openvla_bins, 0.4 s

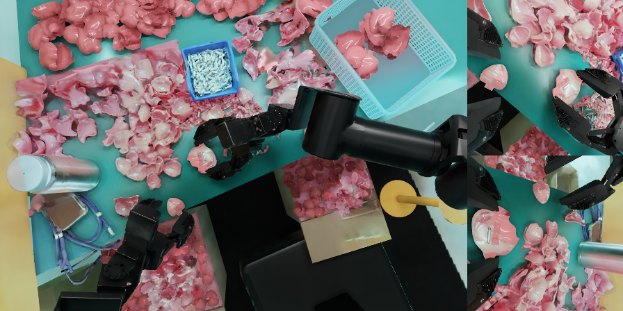R -80 7 741, -74 35 58, -37 -93 8, 65. L -145 125 704, 21 -39 89, 93 38 -6, 56. Camera 752, 0 -8 -100

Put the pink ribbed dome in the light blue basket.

128 128 128 128 128 128 168 127 130 129 130 127 130 176
